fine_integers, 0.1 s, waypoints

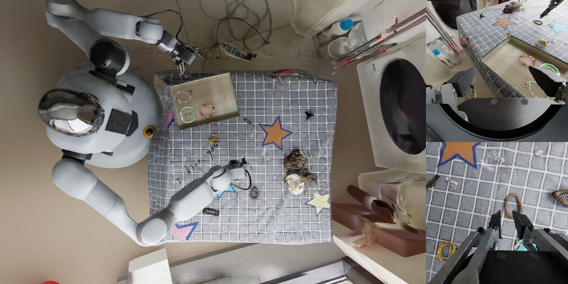R 625 -8 54, 36 22 -90, 51 -86 0, 24. L 295 335 156, 79 -20 -59, -25 -97 -1, 98. Camera 365 46 1979, 5 1 -100, 94 33 5
62545,-780,5378,-28516,-7750,-6350,2383,29545,33529,15552,26840,-3429,13705,9840

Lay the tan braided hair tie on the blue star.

63611,-194,1778,-28547,-7751,-6286,2413,29545,33529,15552,26840,-3429,13705,9840
